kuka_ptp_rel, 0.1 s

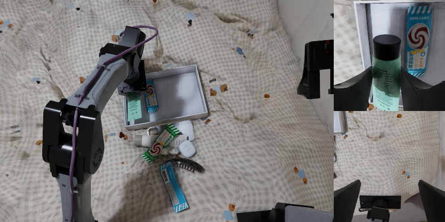R joints -11 85 112 -88 -5 -10, 273 -303 340, 49 -1 -87, 1 -100 1, 87. L joints -18 130 104 -51 -7 -20, 438 120 48, 25 4 -97, 3 -100 -3, 39. Camera 67 27 810, 36 -2 -93, -9 -100 -2

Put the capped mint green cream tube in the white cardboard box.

L: PTP_REL {A1 0.01, A2 0.82, A3 -1.16, A4 1.89, A5 0.02, A6 0.08}
L: GRIP(0.0)
